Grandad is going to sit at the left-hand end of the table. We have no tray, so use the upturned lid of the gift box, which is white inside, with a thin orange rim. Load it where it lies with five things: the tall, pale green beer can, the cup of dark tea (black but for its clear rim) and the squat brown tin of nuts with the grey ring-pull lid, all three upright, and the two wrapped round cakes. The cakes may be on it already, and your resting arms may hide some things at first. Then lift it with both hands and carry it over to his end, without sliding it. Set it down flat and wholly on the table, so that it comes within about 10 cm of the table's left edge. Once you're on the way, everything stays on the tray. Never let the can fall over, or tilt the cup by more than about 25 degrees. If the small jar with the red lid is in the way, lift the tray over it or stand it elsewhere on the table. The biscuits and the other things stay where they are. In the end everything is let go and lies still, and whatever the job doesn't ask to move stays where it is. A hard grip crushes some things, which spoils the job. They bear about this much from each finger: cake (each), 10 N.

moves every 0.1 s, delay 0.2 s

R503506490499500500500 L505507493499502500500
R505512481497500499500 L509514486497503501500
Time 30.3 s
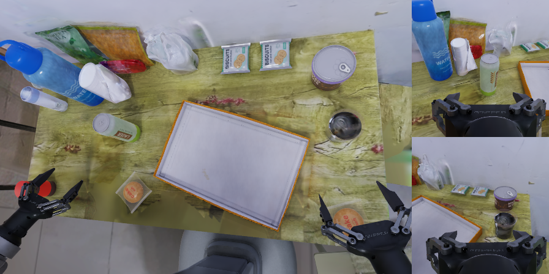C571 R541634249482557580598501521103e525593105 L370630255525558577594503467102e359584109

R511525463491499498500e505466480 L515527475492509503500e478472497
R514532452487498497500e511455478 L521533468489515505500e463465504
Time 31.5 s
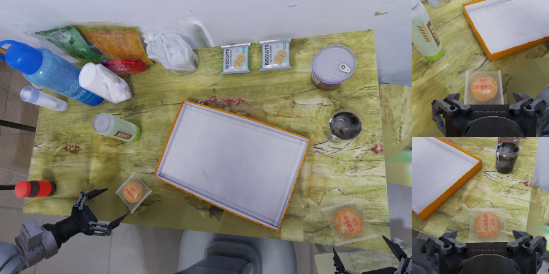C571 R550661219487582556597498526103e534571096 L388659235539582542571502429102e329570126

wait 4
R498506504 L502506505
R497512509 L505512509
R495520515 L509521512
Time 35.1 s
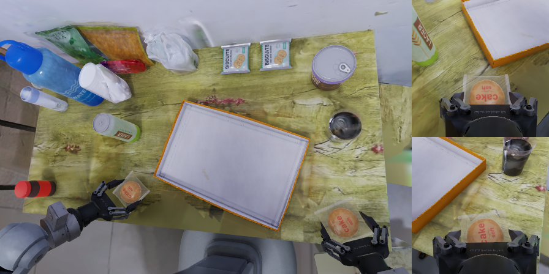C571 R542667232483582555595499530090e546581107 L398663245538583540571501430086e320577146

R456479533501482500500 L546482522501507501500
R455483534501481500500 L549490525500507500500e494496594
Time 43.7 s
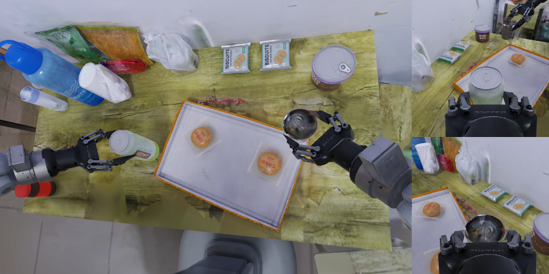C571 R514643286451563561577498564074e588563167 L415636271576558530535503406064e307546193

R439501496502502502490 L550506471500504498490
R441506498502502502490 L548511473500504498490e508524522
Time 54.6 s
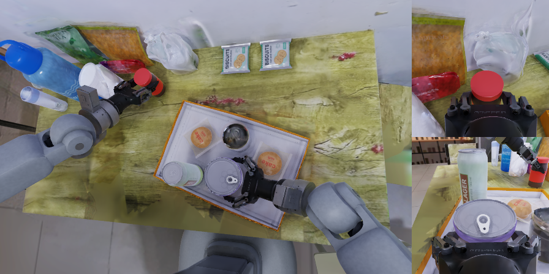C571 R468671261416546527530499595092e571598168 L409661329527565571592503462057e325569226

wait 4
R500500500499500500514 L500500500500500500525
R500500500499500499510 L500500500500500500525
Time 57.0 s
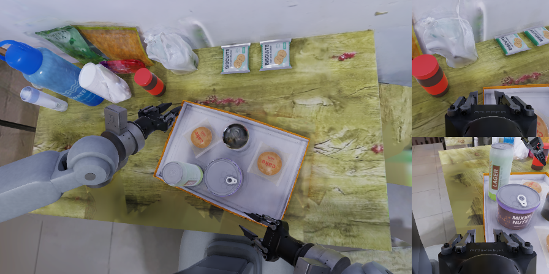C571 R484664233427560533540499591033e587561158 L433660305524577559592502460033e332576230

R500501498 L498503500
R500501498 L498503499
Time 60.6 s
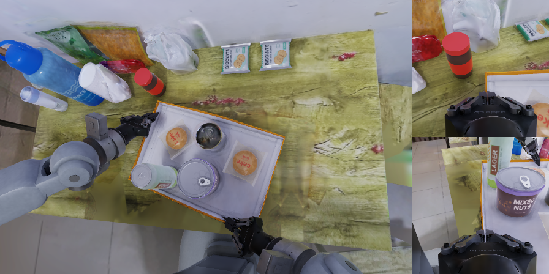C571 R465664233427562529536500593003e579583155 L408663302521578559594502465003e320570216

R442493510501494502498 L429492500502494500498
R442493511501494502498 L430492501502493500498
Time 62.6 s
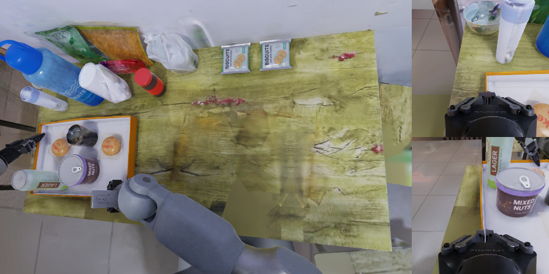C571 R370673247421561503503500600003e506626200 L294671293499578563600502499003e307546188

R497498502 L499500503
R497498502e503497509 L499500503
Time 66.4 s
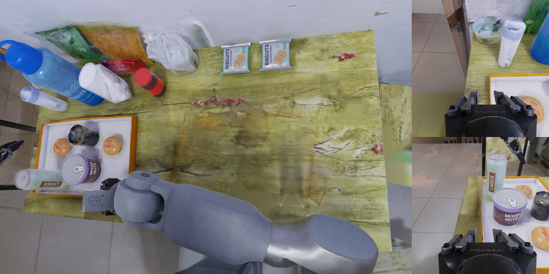C571 R381653248420560503503499600031e524615218 L290651283499577563600502500031e307530174

hold
hold
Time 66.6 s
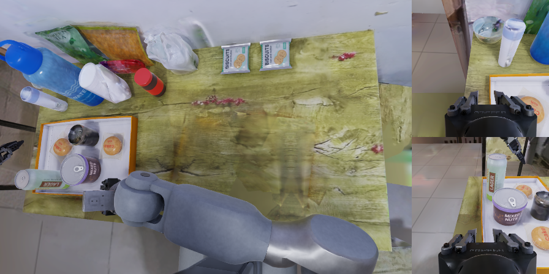C571 R381653248420560503503499600031e524615218 L290651283498577563600502500031e307530174

hold
hold
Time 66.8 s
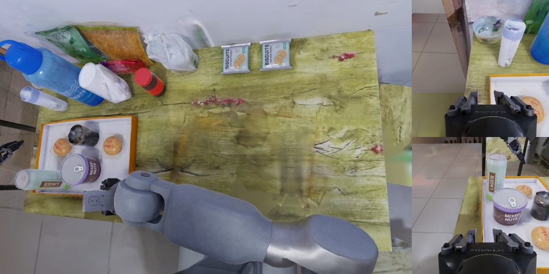C571 R381653248420560503503499600031e524615218 L290651283498577563600502500031e307530174

done
